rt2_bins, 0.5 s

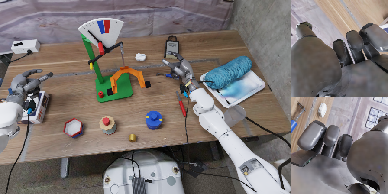R 661 -176 155, 48 87 9, -81 41 41, 95, tips -58 -112 236, -58 -226 234, -14 -136 142, 7 -136 145, 23 -142 130. L 606 361 195, 62 -66 -42, 55 75 -37, 73, tips -44 124 233, -46 212 234, -12 139 144, 10 141 147, 28 145 133. Camera 98 -4 788, 50 -7 -86, -13 -99 0

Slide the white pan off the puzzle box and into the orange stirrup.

0 128 128 128 128 128 128 0 128 128 128 128 128 128 128 128 128 128 128 128 128 128 128 131 181 114 180 162 170 162 134 142 127 134 110 127 128 128 128 128 128 128 128 128 128
